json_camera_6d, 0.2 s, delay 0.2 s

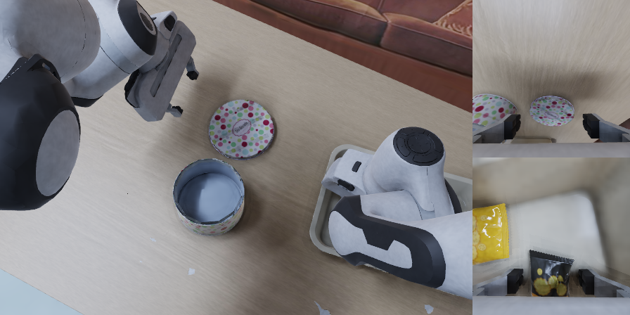R 254 102 901, 0 42 91, -85 -47 22, 67. L -103 -130 921, 49 51 70, 31 -86 41, 78. Camera 873, 0 -43 -90
{"right": {"position": [0.254, 0.102, 0.901], "rotation": [-0.522, 0.773, -0.360, -0.853, -0.472, 0.221], "gripper": 0.067}, "left": {"position": [-0.103, -0.130, 0.921], "rotation": [-0.815, -0.014, 0.580, 0.305, -0.860, 0.409], "gripper": 0.078}}

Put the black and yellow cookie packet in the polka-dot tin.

{"right": {"position": [0.254, 0.099, 0.910], "rotation": [-0.538, 0.763, -0.358, -0.843, -0.490, 0.223], "gripper": 0.068}, "left": {"position": [-0.103, -0.131, 0.921], "rotation": [-0.814, -0.014, 0.580, 0.306, -0.860, 0.408], "gripper": 0.077}}
